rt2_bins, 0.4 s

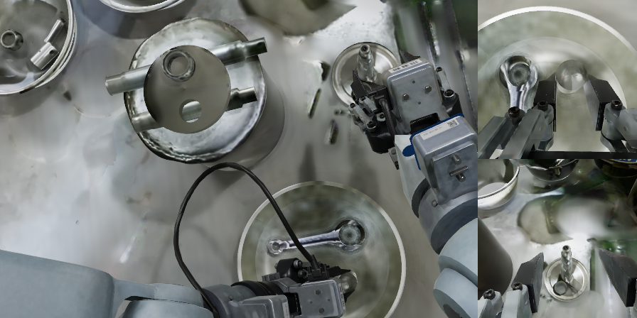R 465 -208 207, 71 29 -65, 38 -93 0, 54. L 215 -167 58, 12 -56 -82, -98 -20 -1, 23. Camera 300 -194 880, 9 21 -97, 2 -98 -21

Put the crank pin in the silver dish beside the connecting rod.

0 128 128 128 128 128 128 116 128 128 117 128 128 129 255
